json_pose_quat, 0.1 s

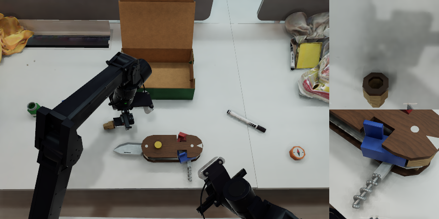R 180 -126 75, 58 47 -67, 63 -78 0, 0. L 378 145 59, -7 28 -96, -96 -29 -1, 50. Camera -2 -2 848, 46 -1 -89, 1 -100 1
{"right": {"position": [0.180, -0.126, 0.075], "rotation": [0.135, -0.861, -0.305, -0.383], "gripper": 0.000}, "left": {"position": [0.378, 0.145, 0.059], "rotation": [0.091, -0.796, 0.588, 0.112], "gripper": 0.050}}

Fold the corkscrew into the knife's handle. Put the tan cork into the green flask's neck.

{"right": {"position": [0.181, -0.124, 0.048], "rotation": [0.135, -0.862, -0.305, -0.382]}, "left": {"position": [0.367, 0.162, 0.036], "rotation": [0.097, -0.789, 0.591, 0.137]}}
